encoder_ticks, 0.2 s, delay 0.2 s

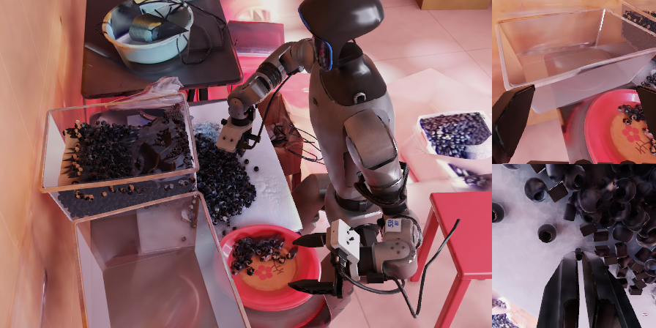R joints -16 -58 32 -25 3 73 46, 161 -235 18, -1 1 -100, 81 -59 -1, 4. L joints 9 19 77 -39 -16 50 -82, 165 281 209, 90 -35 -25, -34 -94 6, 82. Camera 371 839 978, -15 -72 -68, -98 20 0
1862,1391,2410,1767,2079,2882,2576,4,2154,2263,2926,1602,1865,2618,1110,82

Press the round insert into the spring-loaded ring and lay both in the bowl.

1846,1357,2389,1691,2096,2951,2607,0,2154,2263,2926,1602,1865,2618,1110,82
